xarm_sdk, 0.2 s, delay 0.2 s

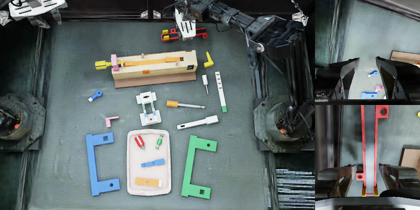R 360 -115 29, 1 1 -100, -99 -17 -1, 42. L 274 299 227, 9 -5 -99, 27 -96 8, 29. Camera -180 -17 993, 25 -1 -97, 1 -100 1
right.set_servo_cartesian([359.7, -115.4, 29.0, -179.2, 0.5, -80.4])
right.set_gripper_position(581)
left.set_servo_cartesian([273.6, 298.6, 227.1, 175.6, -3.9, 16.0])
left.set_gripper_position(397)

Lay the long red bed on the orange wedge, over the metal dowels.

right.set_servo_cartesian([356.8, -119.4, 20.2, -179.9, 0.0, -80.3])
right.set_gripper_position(575)
left.set_gripper_position(413)
